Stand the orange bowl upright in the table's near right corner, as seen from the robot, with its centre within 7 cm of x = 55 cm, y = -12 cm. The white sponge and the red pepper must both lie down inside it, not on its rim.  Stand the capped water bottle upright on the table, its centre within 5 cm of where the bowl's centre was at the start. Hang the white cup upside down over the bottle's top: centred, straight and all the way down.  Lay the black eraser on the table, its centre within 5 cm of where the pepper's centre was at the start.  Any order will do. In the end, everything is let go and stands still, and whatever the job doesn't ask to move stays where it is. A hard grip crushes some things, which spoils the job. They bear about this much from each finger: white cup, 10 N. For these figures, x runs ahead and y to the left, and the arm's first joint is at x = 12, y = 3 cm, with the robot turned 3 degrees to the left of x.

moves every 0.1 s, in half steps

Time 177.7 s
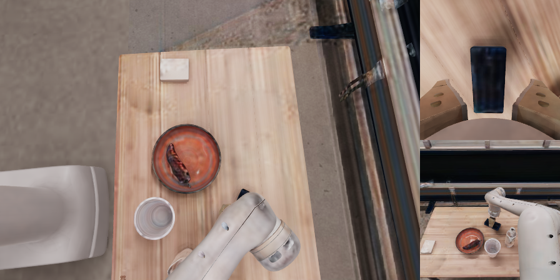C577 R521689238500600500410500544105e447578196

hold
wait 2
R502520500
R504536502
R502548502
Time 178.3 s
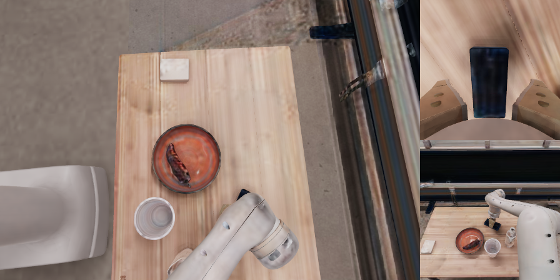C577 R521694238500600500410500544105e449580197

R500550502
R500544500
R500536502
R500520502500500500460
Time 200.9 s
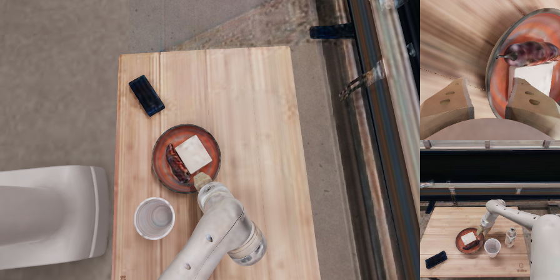C577 R495695262477591536450458576061e444588185

R498508502500500500460
R500500500500500498460
R500500498500500498460
R502498498500500500473
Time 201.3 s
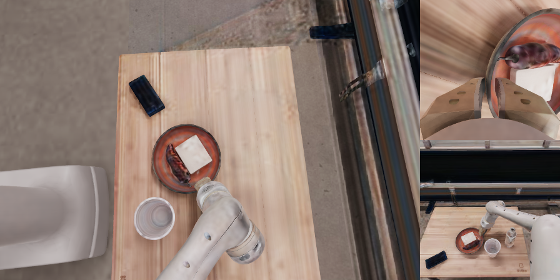C577 R495696262477591535450458576011e445589185

R504496498500500500488
R504496500502500500493
R502498502502500500493
R500498500500500500493
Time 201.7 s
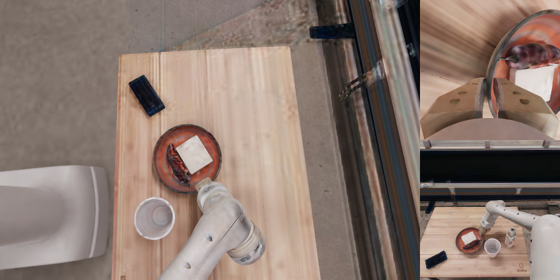C577 R495696262477591536450458576008e445588185

R500486500
R500474500
R504464498
R506460494
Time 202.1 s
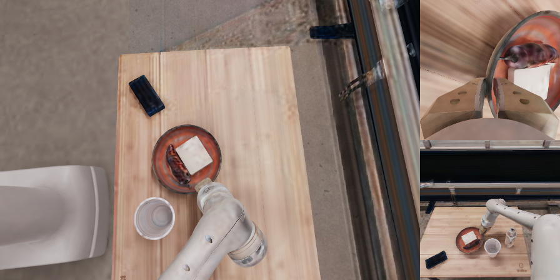C577 R495692261477591535450458576008e444587185

R506470498
R504486502
R502494504
R500494504
R500494504
R500496504
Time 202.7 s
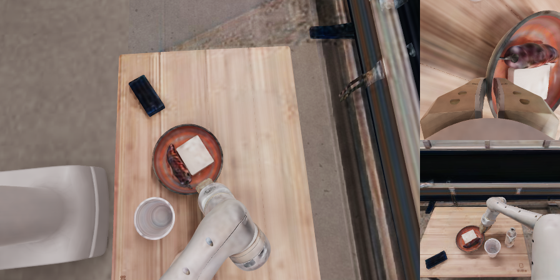C577 R496689261477591535450458576008e443585185

R500496502
hold
hold
hold
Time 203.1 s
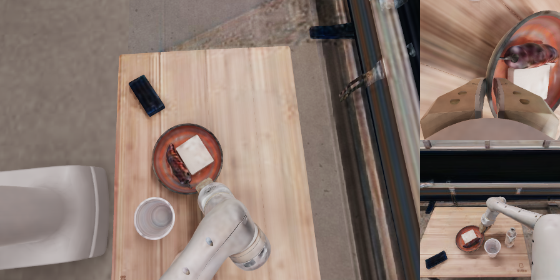C577 R496689261477591535450458576008e443585185

hold
R515500485500508500493
R528498471500516500493
R534502458500520500493
R532506456500520500493
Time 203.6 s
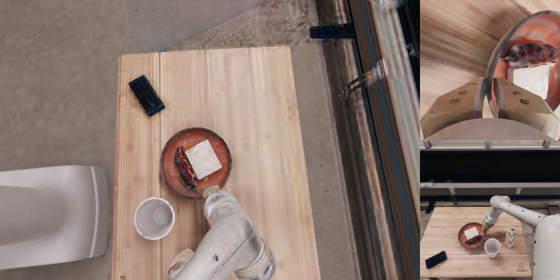C577 R501688256481591538458458580008e442586183

R534506458500520500493
R534506458500520500493
R536506458500520500493
R534506456500520500493
